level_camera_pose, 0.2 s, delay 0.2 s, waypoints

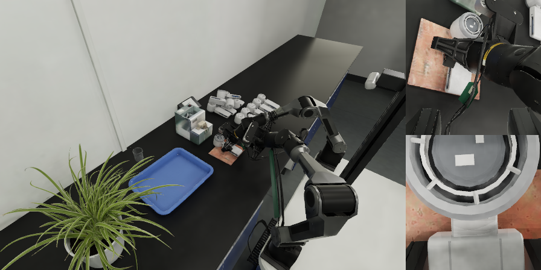R 131 820 885, -39 87 29, 57 -2 82, 44. L 206 617 707, -34 61 72, 46 -56 69, 40. Camera 842, 0 64 77, 100 0 0
R533705471461587529557498582044 L551654427466561572546444569040

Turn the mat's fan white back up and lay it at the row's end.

R533700472459587529557500582000 L552654427467562571546445569039
